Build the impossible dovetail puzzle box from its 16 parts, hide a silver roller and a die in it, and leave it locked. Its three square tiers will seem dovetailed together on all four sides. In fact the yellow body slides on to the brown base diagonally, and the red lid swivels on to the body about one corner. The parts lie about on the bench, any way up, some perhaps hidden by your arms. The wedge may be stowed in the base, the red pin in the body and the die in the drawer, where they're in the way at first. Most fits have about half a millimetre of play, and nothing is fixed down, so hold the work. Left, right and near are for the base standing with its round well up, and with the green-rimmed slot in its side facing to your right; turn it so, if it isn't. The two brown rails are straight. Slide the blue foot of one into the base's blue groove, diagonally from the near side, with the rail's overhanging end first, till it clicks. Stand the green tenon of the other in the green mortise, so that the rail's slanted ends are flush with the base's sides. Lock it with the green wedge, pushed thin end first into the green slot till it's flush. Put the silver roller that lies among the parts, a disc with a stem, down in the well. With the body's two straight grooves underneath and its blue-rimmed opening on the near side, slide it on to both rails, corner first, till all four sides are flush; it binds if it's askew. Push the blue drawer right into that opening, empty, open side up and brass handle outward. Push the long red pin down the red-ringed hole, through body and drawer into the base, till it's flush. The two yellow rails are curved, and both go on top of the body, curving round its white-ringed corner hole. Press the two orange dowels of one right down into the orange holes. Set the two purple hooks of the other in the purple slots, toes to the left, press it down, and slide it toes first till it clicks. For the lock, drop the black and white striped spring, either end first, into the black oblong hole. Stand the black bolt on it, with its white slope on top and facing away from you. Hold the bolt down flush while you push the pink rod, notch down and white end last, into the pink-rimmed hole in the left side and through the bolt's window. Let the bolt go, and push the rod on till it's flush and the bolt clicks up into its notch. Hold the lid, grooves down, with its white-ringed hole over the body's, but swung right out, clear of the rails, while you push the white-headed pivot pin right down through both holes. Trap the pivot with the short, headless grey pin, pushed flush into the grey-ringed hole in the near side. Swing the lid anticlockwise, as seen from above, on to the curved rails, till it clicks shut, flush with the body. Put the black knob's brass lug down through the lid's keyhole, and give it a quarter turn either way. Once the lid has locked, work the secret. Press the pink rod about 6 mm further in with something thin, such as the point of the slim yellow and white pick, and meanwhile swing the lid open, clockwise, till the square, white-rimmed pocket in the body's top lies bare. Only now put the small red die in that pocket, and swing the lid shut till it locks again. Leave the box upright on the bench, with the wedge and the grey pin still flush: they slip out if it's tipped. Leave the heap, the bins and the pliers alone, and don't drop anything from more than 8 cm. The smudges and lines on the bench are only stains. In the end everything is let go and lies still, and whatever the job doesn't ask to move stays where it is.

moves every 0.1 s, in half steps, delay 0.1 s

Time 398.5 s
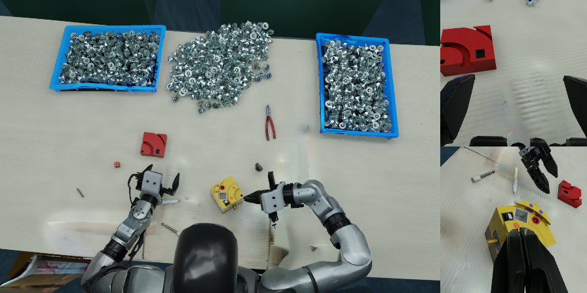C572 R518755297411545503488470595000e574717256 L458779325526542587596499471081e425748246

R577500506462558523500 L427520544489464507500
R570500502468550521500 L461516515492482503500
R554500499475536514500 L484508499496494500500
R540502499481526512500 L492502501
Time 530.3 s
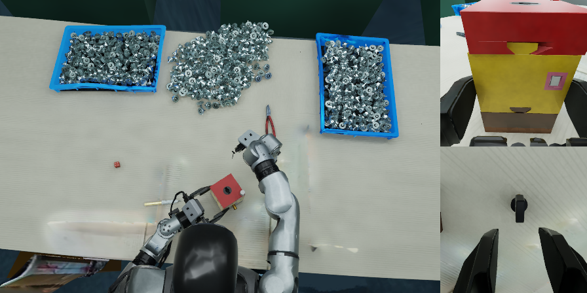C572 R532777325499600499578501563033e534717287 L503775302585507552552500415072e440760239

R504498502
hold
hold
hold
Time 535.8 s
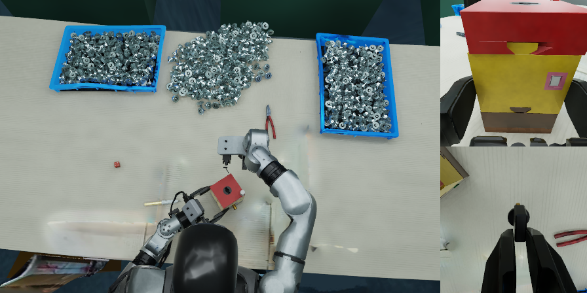C572 R519763330490599509504491600009e543708285 L503775302585507552552500415072e440760239

R446458482510416501492
R448460478510416501492
R454462474510416499492
R455464470508414499492
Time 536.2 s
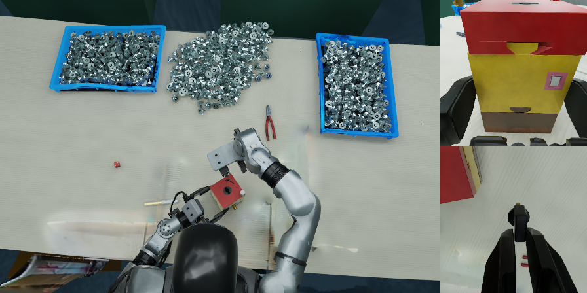C572 R511758327486599508456487589009e544705285 L503775302585507552552500415072e440760239

R459464465508414497492
R465466463506416498492
R471468462508416497492
R475470460506416498492e490476497
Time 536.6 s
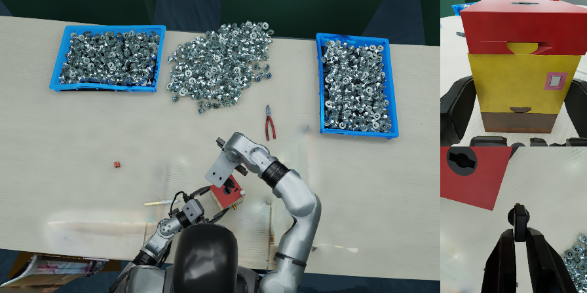C572 R505754320487599504418487556009e543703285 L503775302585507552552500415072e440760239

R478474458506416496492e486474497
R484482457503418492492
R490490453499418492492
R496490458503416490492
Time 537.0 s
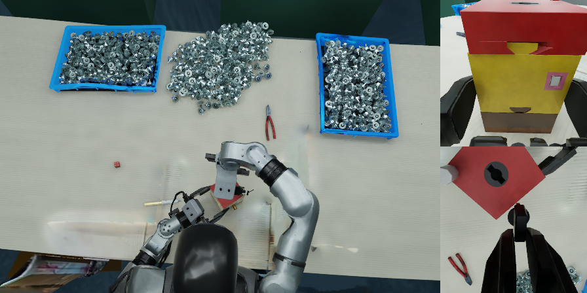C572 R503752313491600500401491510009e541700284 L503775302585507552552500415072e440760239

R503492464503416490492
R503494468503416490492
R502500478501438494492e484492501
R501506484502458498492e490496501
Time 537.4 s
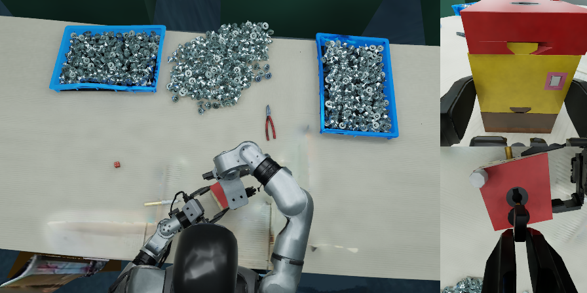C572 R505752307500600499407500463009e538700285 L503775302585507552552500415072e440760239

R501508492500478500492
R499506492500484500492
R494500495500490504492
R492498497500494504492
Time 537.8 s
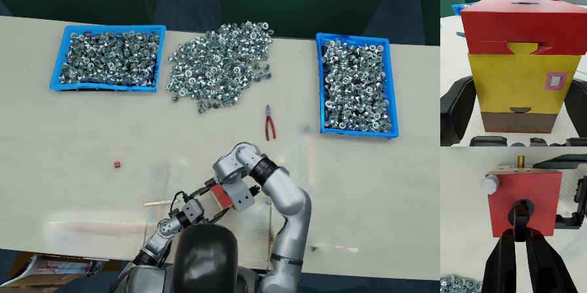C572 R506754306504600500414503450009e537700285 L503775302585507552552500415072e440760239

R490496497499496506492
R490494499
R490494499
R490494497
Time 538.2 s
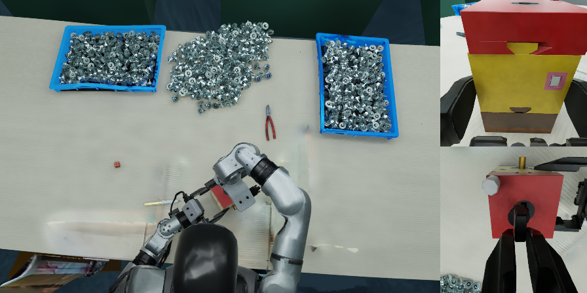C572 R506754306504600500415503448009e537700285 L503775302585507552552500415072e440760239

R490494497
R490494499
R490494499
R490494499
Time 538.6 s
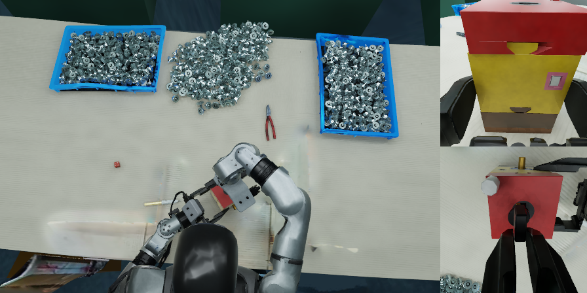C572 R506754305504600500415503448009e537700285 L503775302585507552552500415072e440760239

R490494499
R490494499
R490494499
R490494499
R490494499
R490494499
R490494499
R490494497
R492494499
R494496499
R494496499
R494496499
R494496499
R494496499
R494496499
R494496499
R494496499
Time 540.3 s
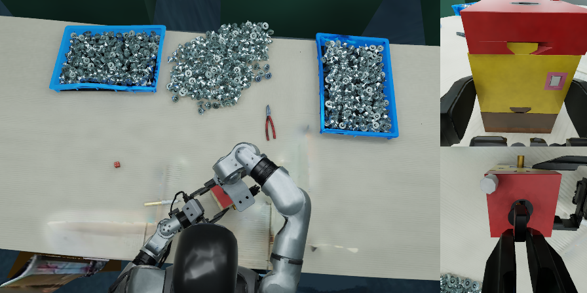C572 R506754306503600500415502448009e537700285 L503775302585507552552500415072e440760239

R494496499
R496496498
R498498498
R496502498
R494508499498496504492
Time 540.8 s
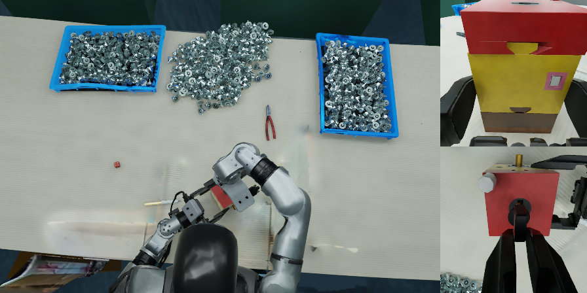C572 R505754305502600500415502447009e537700285 L503775302585507552552500415072e440760239

R494508501
R494504502
R496498500
hold
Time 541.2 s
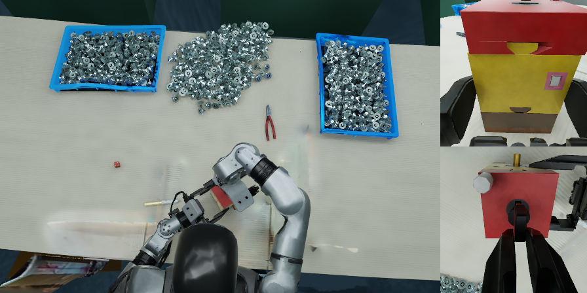C572 R505755305501600499416500446009e537701286 L503775302585507552552500415072e440760239

hold
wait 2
R500496502
R500496502502500502492
R500496504
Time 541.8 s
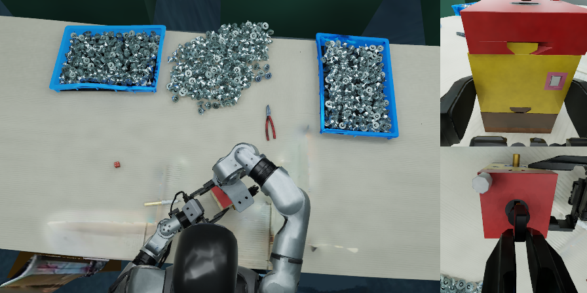C572 R504755305501600499416500446009e537701286 L503775302585507552552500415072e440760239

hold
hold
hold
hold
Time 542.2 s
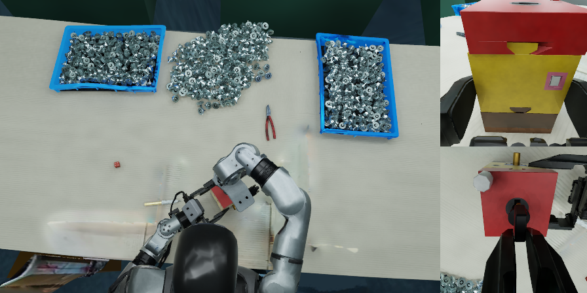C572 R505755305500600500416500446009e538701286 L503775302585507552552500415072e440760239

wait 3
R500504498
R502508498
R500510498
R500508500
R500508500
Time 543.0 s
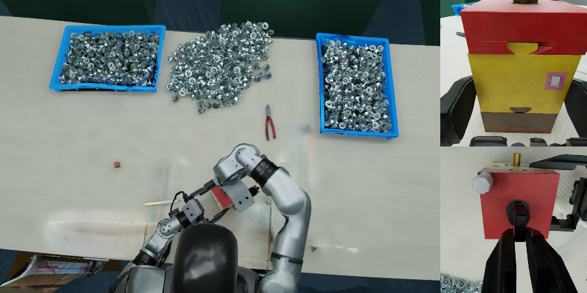C572 R505756305500600500416500446009e538702286 L503775302585507552552500415072e440760239

R500508498
R500510498
R500510500
R500512500
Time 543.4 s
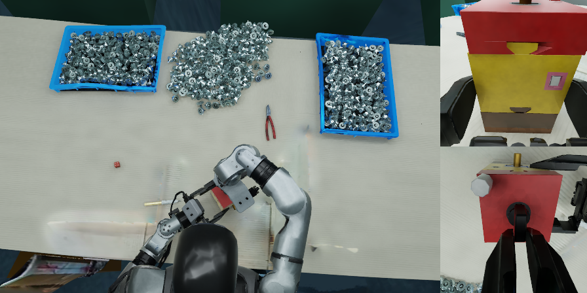C572 R505757305500600500416500446009e538703286 L503775302585507552552500415072e440760239

R498512500
R498508500
R498504498
hold
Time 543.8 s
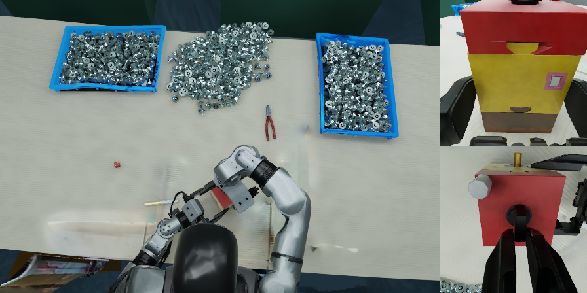C572 R505759305500600500416500446009e538704286 L503775302585507552552500415072e440760239

hold
R500500500
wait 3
R500498500500500498514
R500498498500500496506
hold
R500498498
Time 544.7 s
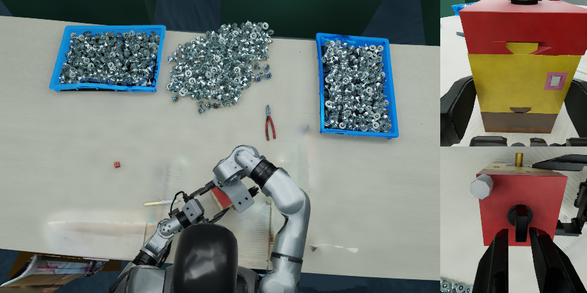C572 R505759306501600500416501446016e538704286 L503775302585507552552500415072e440760239

R500498498498516500500
R500496500498532500500
R502496500498544502500
R502498500498548500500
